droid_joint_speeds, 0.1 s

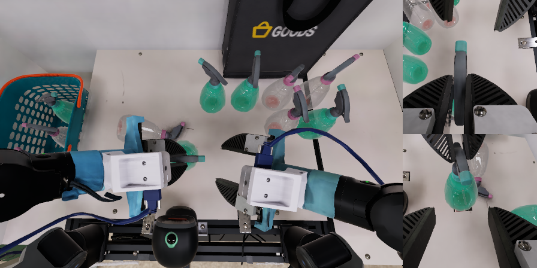R joints 20 54 -41 45 53 -84, 182 -72 211, 28 71 -65, 96 -15 25, 59. L joints -37 67 -53 -35 49 73, 193 22 215, 20 -67 -71, -97 -5 -23, 12. Camera 140 -26 583, 28 1 -96, 1 -100 -1

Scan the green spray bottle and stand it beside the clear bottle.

[0.02, -0.02, 0.01, -0.01, -0.01, 0.01, 0.37, -0.03, 0.01, -0.02, 0.05, 0.00, -0.03, 1.00]
